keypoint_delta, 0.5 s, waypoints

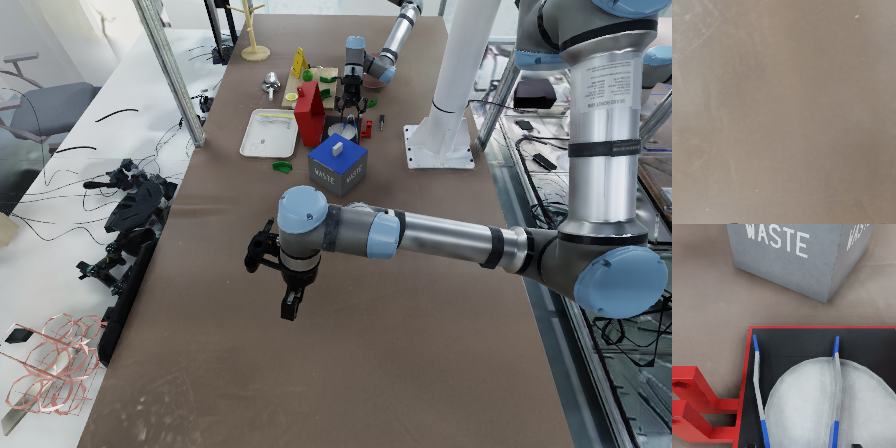R 55 964 1240, -7 78 -63, -99 0 12, 66. L -88 730 323, -11 99 -5, 24 7 97, 87. Camera 1005, 0 81 58, 100 0 0

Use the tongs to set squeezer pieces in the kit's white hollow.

R501507499500501500500501499 L500500500501500504499500496
